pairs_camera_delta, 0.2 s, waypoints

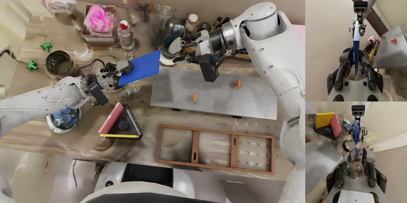R 62 -138 642, -92 26 31, -39 -70 -59, 34. L -66 -102 688, 90 -29 -32, 43 71 57, 9. Camera 913, 0 -17 -99

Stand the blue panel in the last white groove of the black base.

R: position x=-1 y=+0 z=-1 rotation rx=+0.2 ry=+0.1 rz=-0.1 grip=+1 | L: position x=+6 y=-1 z=-6 rotation rx=+2.0 ry=+0.2 rz=+1.1 grip=-9
